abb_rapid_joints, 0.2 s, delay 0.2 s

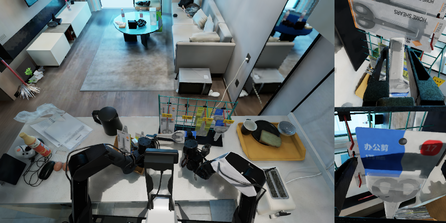R joints 46 101 -42 -49 -42 96, 395 -112 266, 90 7 -43, -42 -3 -91, 100. L joints -50 105 -46 -51 35 -97, 395 57 266, 88 -24 -41, 42 2 91, 19. Camera -43 -19 1051, 62 2 -79, 6 -100 1
T_ROB_R: MoveAbsJ [45.8,100.5,-41.7,-48.6,-41.9,96.0], vmax, fine, tool0;
T_ROB_R: g_MoveTo 100.5;
T_ROB_L: MoveAbsJ [-49.7,104.6,-45.7,-51.0,35.2,-96.8], vmax, fine, tool0;
T_ROB_L: g_MoveTo 18.7;

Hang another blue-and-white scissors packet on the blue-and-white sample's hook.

T_ROB_R: MoveAbsJ [45.6,100.8,-41.8,-49.1,-41.7,95.8], vmax, fine, tool0;
T_ROB_L: MoveAbsJ [-49.7,104.6,-45.8,-51.0,35.2,-96.9], vmax, fine, tool0;
T_ROB_L: g_MoveTo 0.0;
